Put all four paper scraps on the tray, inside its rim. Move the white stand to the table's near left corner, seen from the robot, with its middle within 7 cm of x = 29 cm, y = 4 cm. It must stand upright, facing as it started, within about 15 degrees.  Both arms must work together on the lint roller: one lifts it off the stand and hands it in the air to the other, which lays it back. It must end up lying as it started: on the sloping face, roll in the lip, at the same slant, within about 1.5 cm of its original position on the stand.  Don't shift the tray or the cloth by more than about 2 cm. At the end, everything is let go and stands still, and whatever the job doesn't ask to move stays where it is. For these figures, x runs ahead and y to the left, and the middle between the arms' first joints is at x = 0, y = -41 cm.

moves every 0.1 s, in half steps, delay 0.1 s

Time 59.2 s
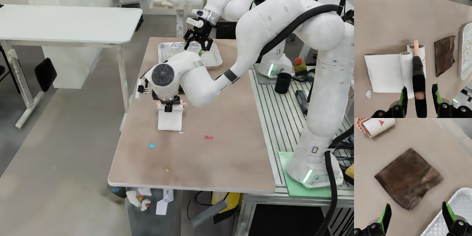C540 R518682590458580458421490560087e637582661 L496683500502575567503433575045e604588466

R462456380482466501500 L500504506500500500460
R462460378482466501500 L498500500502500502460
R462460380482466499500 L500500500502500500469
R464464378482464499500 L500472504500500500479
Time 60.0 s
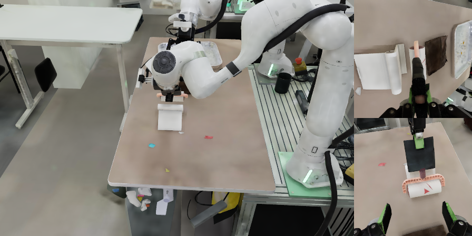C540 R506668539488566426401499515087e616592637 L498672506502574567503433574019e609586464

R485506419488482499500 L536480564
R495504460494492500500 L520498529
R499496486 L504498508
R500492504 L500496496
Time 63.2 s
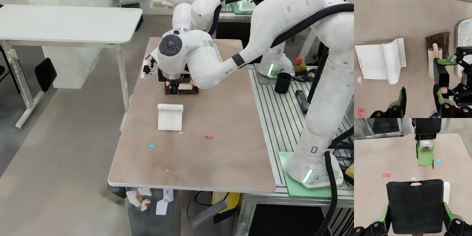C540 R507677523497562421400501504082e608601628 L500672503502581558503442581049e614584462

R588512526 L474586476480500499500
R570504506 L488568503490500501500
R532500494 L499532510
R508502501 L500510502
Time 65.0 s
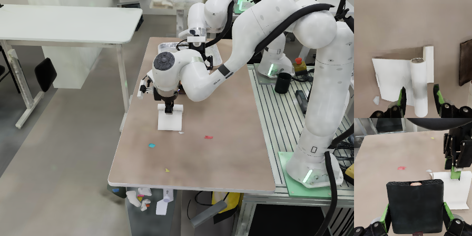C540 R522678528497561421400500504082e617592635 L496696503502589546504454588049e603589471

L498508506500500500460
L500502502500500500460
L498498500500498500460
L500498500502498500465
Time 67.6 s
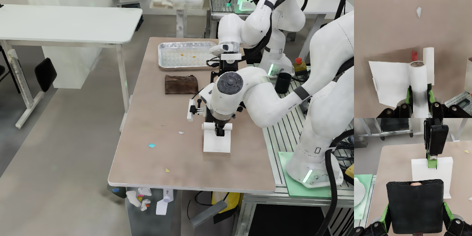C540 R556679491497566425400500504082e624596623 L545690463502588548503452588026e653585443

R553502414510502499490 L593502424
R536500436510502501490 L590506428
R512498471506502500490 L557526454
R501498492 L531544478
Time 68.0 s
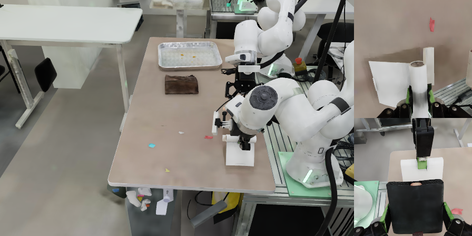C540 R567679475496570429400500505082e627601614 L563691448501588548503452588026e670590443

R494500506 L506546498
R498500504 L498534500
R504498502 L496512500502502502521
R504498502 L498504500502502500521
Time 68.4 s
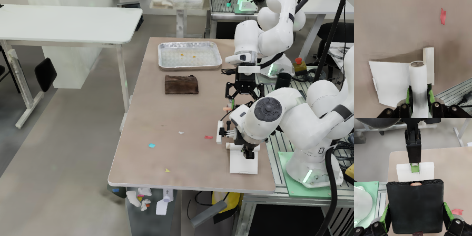C540 R566679474496571429400500505082e627602613 L566698446502588547504453588026e670590443

L498500500500500500521
L500500502500500500513
hold
hold
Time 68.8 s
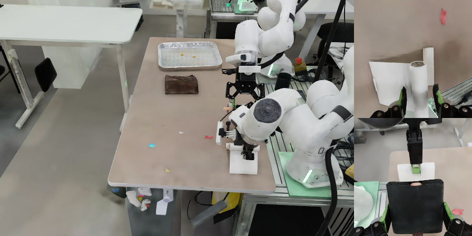C540 R566679475496571429400500505082e627601613 L566698446502588548504452588047e669590443

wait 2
L493476486498502500500
L488452471
L446456465486518505486
L408482470476532508486
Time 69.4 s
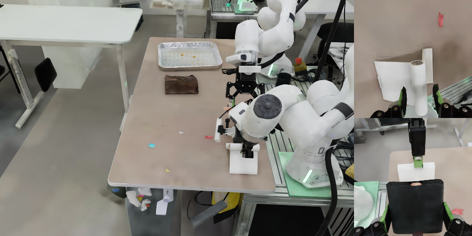C540 R567679475496571429400500505082e627602613 L563692442501589546508454589046e666589443

R498502470496500500490 L373514484470540506488
R496502442494500500490 L369522484468540508500
R492506400488498501490 L374520480471538512500
R487510383486500501490 L381518482473538512500
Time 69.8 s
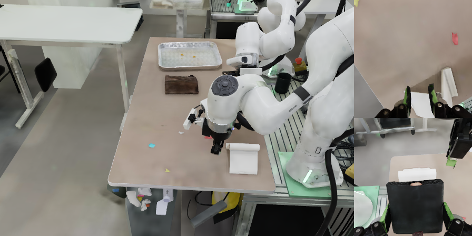C540 R567679467496569427400500505082e626606609 L538694439505597525536475590033e642583445

R485514389486500501490 L379524482472536508500
R490522402490500501490 L375530482474534508500
R492534436 L379538482480526507500
R493544460 L382542479486518505500
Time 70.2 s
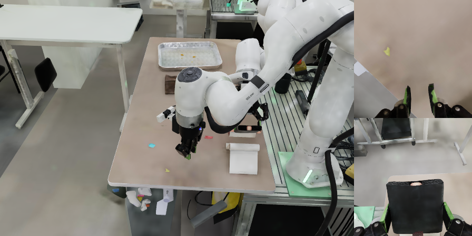C540 R565683447496563422400499505082e622623597 L512700436502600505560495580033e618584455

R495540482 L407540484492510503500
R497526488 L425536489
R498510494 L465516492
R496504496 L490502493
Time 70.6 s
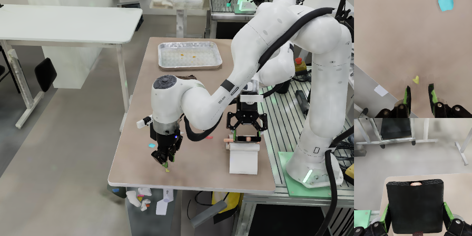C540 R565691443496562422400499505082e621631593 L495708433500600500565500576033e599590464

R496498498 L504496504
hold
hold
hold
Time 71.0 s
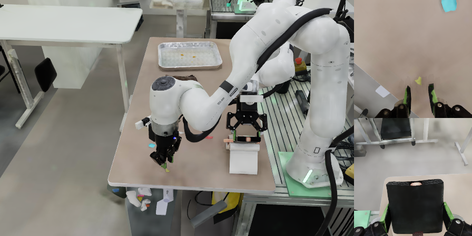C540 R565690443496562422400499505082e621632593 L495708433500600500565500576033e598591464

hold
hold
hold
hold
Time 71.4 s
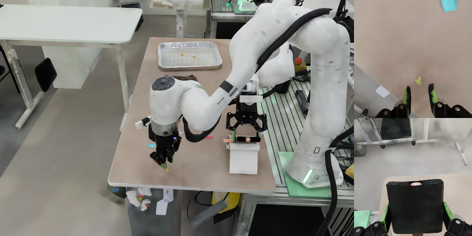C540 R564691443496562422400500505082e620632593 L494708432500600500565500576033e598591464

hold
R500500500500500500514 L500518498
R500500500500500500505 L502538498
R501488514500500500505 L500542498
R502476530500500500505 L498532500
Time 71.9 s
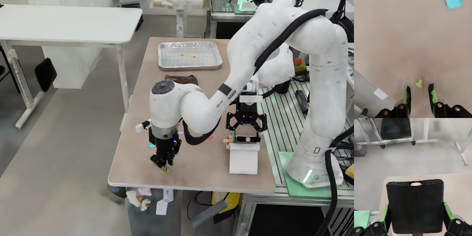C540 R564690443496562422400500505085e620631594 L495712432501600499565500576033e596592464

R504456558504504500500 L498512500
R505444574508508497500 L500510500
R508438590512512497500 L500508502
R506438600514514499500 L500506502
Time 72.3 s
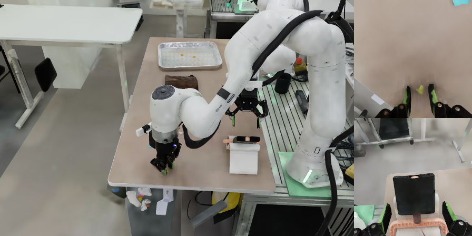C540 R564680454494564424400500509087e623617601 L495716432500600500565500576033e594593465

R505456612514514499500 L500504500
R505470618514512499500 L500506500
R502492600512510499500 L500506500500500500468
R503498578508508499500 L500506500500500500468
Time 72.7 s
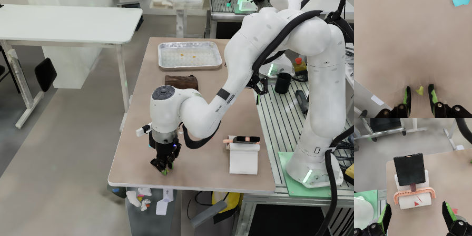C540 R565670475488571430401500517087e630600615 L495716432500600500565500576032e594594465

R502504538 L502506500500500500470
R499504516 L504504502502500498481
L504504502502500498488
R498504502 L504504502502500498488
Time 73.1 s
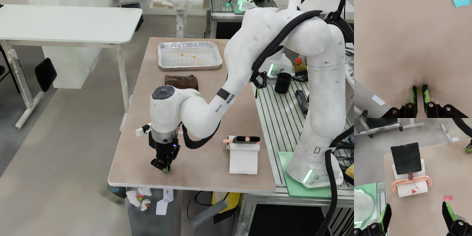C540 R565670482486572432402500519087e632595620 L494716432500600500565500576013e594594465

R498504502 L502504500500500500488
L502504500
L502504500
L502504500
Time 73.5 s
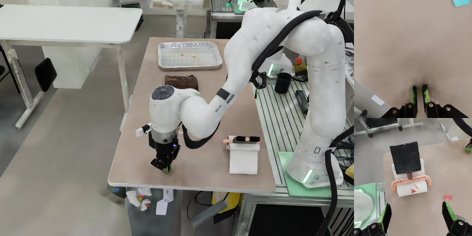C540 R565670482486573433402500520087e632594622 L494716432500600500565500576013e594593465

L502504500
R501496552502502498500 L502476504
R502492602504504498500 L502446506
R503488640506506500500 L511428549
R505488638506506500500 L520434587
R504496630508508499500 L526462619
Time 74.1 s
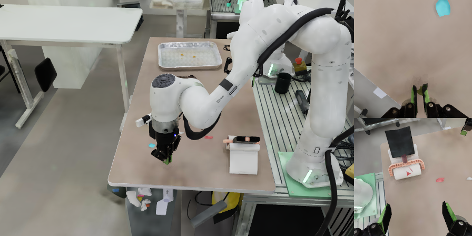C540 R565668503485575435403501523087e635587636 L495706438500600500565500576013e600590464

R502494632508506499500 L526474619
R503490634506506502500 L527478614
R503492636506506500500 L525476617502500502490
R505492634508508499500 L526482619
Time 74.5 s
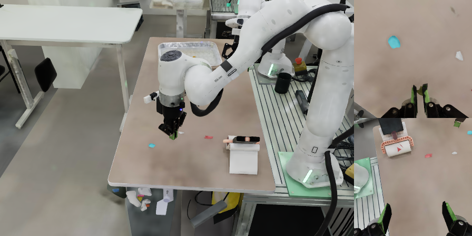C540 R565667530482577439404500528087e640582657 L500700464500600500565500576013e609586465

R504492632508506499500 L525486617
R504490632508506499500 L526490619502500502490
R504492632508506499500 L524490621
R502490632508506501500 L524492619504498504490
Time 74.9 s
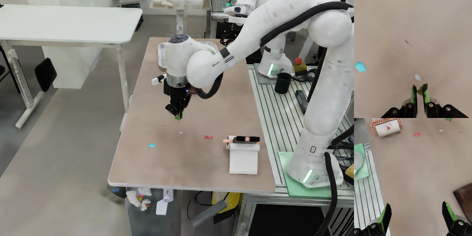C540 R565665558480581444406500533087e650583679 L506698490500600502565499576013e613585467

R502490632508508501500 L522494621
R503492634508508499500 L524496623504500504490
R503490634508506499500 L522498621504500504490
R502490632506506500500 L520498621506498504490
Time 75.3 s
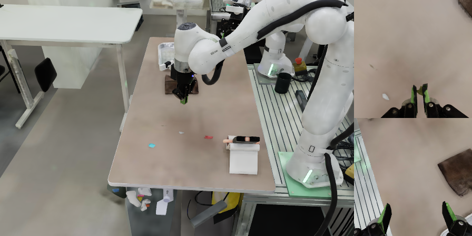C540 R566663585478583449408499538087e666590695 L511697516497600504565498576013e614585472

R501492634506506500500 L520498621
R503492634508506501500 L520496623504500502490
R502492632508506499500 L520496623504500504490
R502492632508506499500 L520496621506500504490
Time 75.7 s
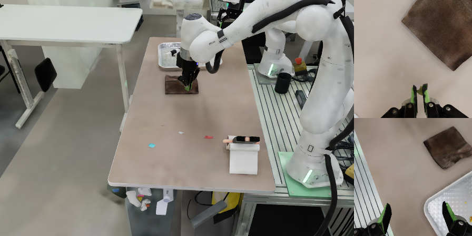C540 R566661612476585454410498543087e683601704 L516698542496600507565497576013e612587479

R501492634508506499500 L520496621
R501490634508506501500 L518496623504498502490
R501490634508506499500 L518496623504498502490
R501490634508506499500 L522496621504500504490
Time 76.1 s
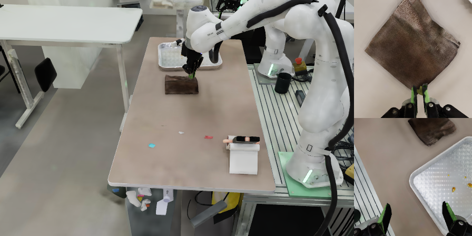C540 R566659640474588459412496547087e697611703 L521698568494599511565496576013e609591488

R500490632508506499500 L520496621
R502490628508506499500 L520496625504498504490
R502492626508506499500 L518494623
R501494572506504500500 L518494621504500504490
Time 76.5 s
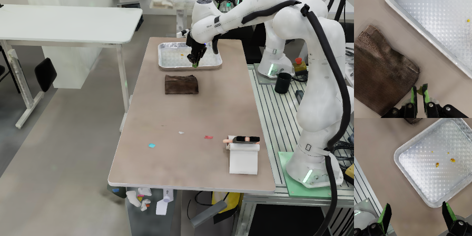C540 R567657667473589464414494551087e703614699 L526698594492599514565494576013e606598500

R499498522 L518494621
R497502492 L518500619502500504490
L517506617502500502490
R498498504 L512528591
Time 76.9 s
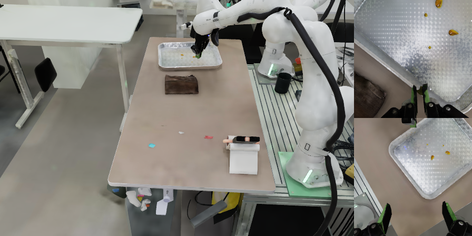C540 R567657672473590466414494551087e704614698 L531699620491598517566493575013e604609512

R500498504 L506550564502498502490
L500558536
L502550528
L501520514500500502514
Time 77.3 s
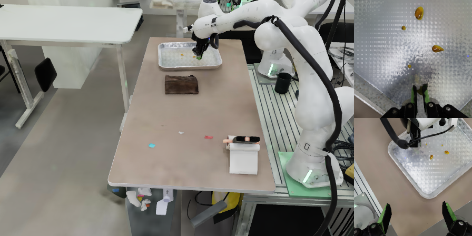C540 R567657673473590466415493552087e704614697 L533710632490598518565493576013e602620521

L496498506500500502514
L498488500500500500514
L498492498498500500513
hold
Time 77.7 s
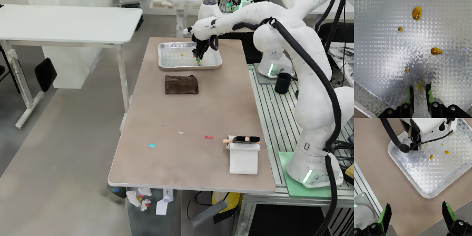C540 R567657673473590466415493552087e704614697 L533712633490598518565493576025e601622522

L498496502
L500496500
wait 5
L497472492
L495444484
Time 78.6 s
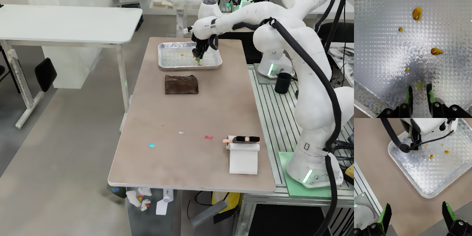C540 R567657673473590467415493552087e704614697 L533711633490598518565493576027e601621521

L485428449500498500516
L477436421498498498516
L465472392496496496513
L465494386496494496500
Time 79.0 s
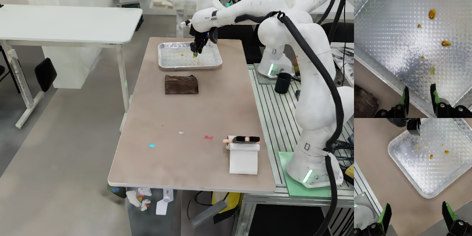C540 R567657673473590467415493552087e704614697 L529697621490598516563494577041e603612514

L466510382498494496500
L465504384500494496500
L464498382498494496500
L462500382496494496500
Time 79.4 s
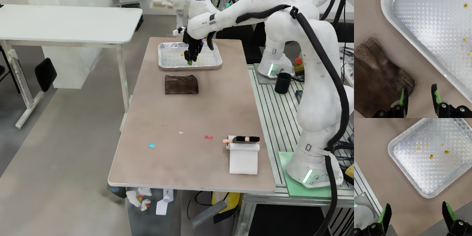C540 R567657673473590467415493552087e704614697 L520697596492599512559495581042e603602502

L467504386498494496500
L465502386498494496500
L465500384498494496500
L465500384496494496500
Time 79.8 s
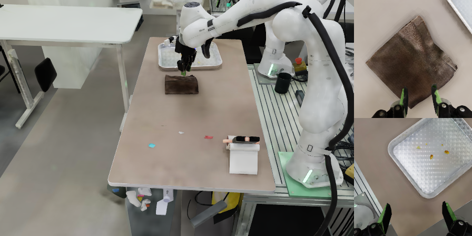C540 R567657673473590467415493552087e704614697 L512697571494599508554496584042e603596493

L465502384496494496500
L463502384498494496500
L465502384498496496500
L465502386498496496500
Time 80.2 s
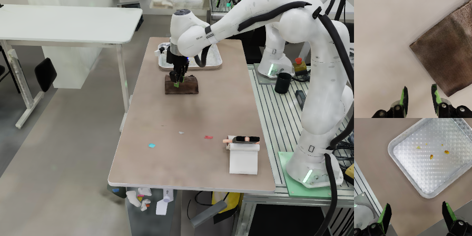C540 R567657673473590467415493552087e704614697 L504698545496600505550498587042e603593485

L465504386496494496500
L463506386498496496500
L463508386498496498500
L463508386498496498500
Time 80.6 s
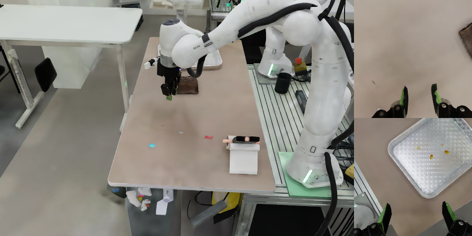C540 R567657673473590467415493552087e704614697 L496698520498600502546499589042e601592479

L465512388
L463516386498498498500
L459520386
L457522391500498498500
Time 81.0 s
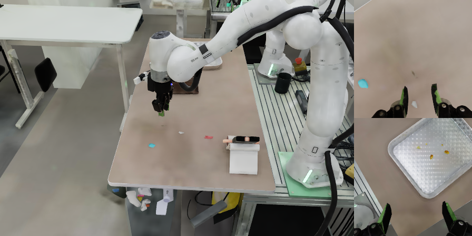C540 R567657673473590467415493552087e704614697 L488701495500600500544500590042e598593475

L459524392
L461526390
L466522412
L472518434
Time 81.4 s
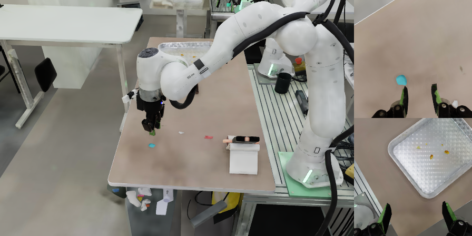C540 R567657673473590467415493552087e704614697 L480706471501600499543500590042e591596472

L484510475
L494504494
L498500506
hold
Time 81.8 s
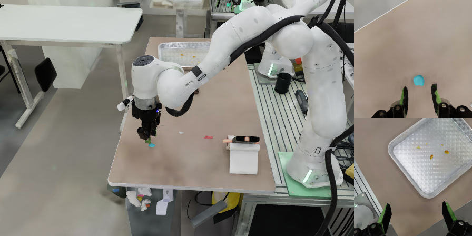C540 R567657673473590467415493552087e704614697 L478708465501600500543500590042e588598470

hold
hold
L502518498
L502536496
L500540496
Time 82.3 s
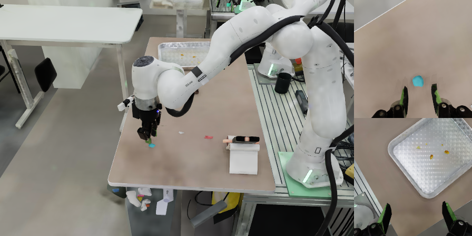C540 R567657673473590467415493552087e704614697 L478709465501600500543500590042e588598470

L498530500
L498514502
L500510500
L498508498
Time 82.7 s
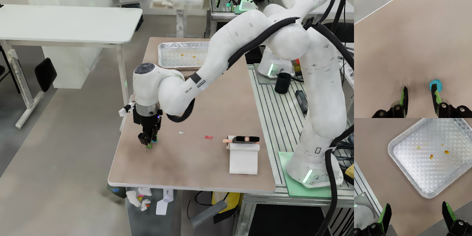C540 R567657673473590467415493552087e704614697 L478715465501600500543500590042e586600471

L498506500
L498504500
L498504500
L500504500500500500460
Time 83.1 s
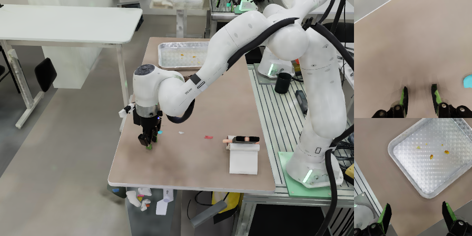C540 R567657673473590467415493552087e704614697 L478716465501600500543500590042e586600471

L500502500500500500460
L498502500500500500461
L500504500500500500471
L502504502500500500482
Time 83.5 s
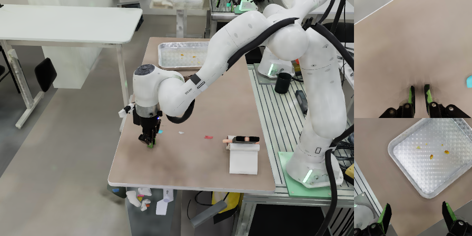C540 R567657673473590467415493552087e704614697 L478716465500600500543500590014e586600471

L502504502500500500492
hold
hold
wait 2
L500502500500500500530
